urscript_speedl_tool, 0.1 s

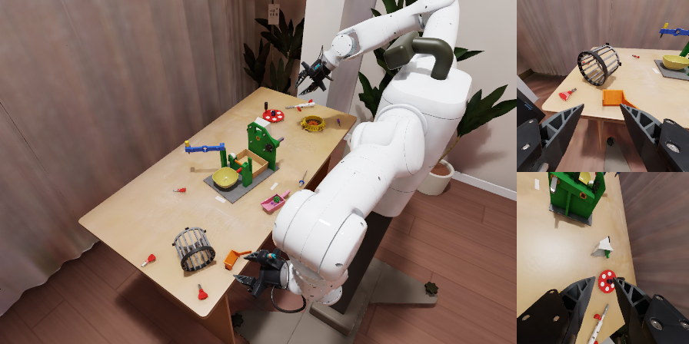R 176 634 1174, -63 78 4, -60 -52 61, 30. L -44 797 426, -77 50 39, 45 -1 89, 61. Camera 856, 0 69 72, 100 0 0

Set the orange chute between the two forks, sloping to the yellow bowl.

speedl(in_tool([0.000, 0.000, 0.000, 0.00, 0.00, 0.00]), a=5) # right
rq_move(171) # right
speedl(in_tool([-0.004, 0.003, 0.035, 0.01, -0.03, 0.01]), a=5) # left
rq_move(196) # left
